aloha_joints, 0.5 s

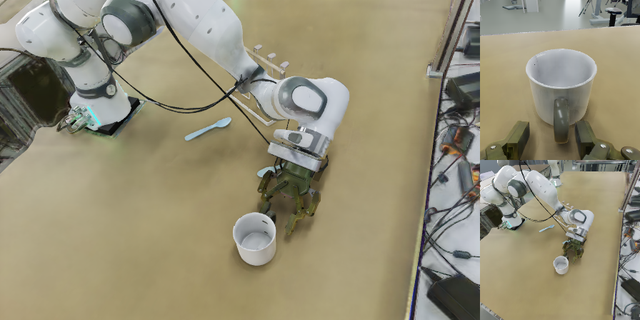R joints -3 62 3 -70 -63 103 132, 685 -223 31, -15 -83 -54, -98 17 1, 54. Camera 860 -600 750, -35 56 -75, 91 41 -12
[-0.047, 1.090, 0.061, -1.215, -1.091, 1.792, 2.307, 0.86]

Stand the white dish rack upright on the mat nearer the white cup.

[-0.017, 0.880, 0.120, -1.435, -1.062, 1.794, 2.287, 0.60]
